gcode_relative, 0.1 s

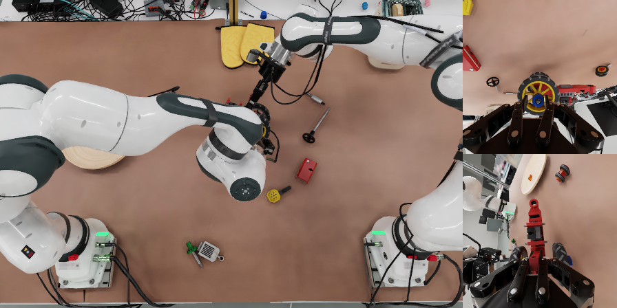R 437 -42 156, -56 50 -66, 68 -18 -71, 17. L 318 -51 174, 71 -11 -70, 29 95 14, 44. Camera -84 15 1045, 36 1 -93, -1 -100 -1

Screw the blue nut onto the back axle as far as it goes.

T1 G91 G1 X0.0 Y0.0 Z0.0 A0.0 B0.0 C0.0 S0.0
T2 G91 G1 X0.0 Y0.0 Z0.0 A0.0 B0.0 C0.0 S43.7
